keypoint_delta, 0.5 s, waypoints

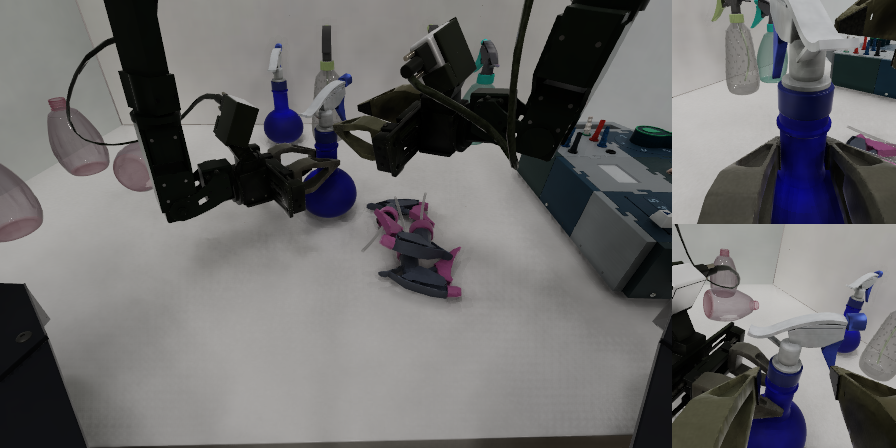R 23 153 426, -75 14 65, 62 -20 76, 48. L -16 228 454, 83 5 55, 55 -1 -83, 27. Camera 310, -1 60 80, 100 1 0

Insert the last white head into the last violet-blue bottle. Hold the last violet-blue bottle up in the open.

R489433497549609489506550495 L500500500485500523515500477
